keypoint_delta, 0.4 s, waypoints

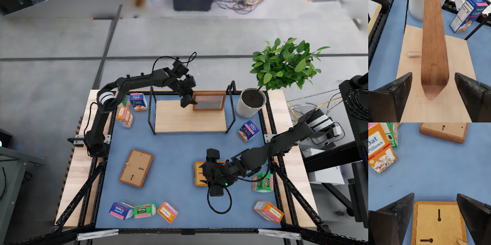R 78 780 108, -67 74 -1, -1 0 100, 52. L 59 797 500, 74 65 -19, 2 -30 -95, 54. Camera 920, 0 91 41, 100 0 0

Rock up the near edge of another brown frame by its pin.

R500500500500500496500500505 L444458478495511502490509512
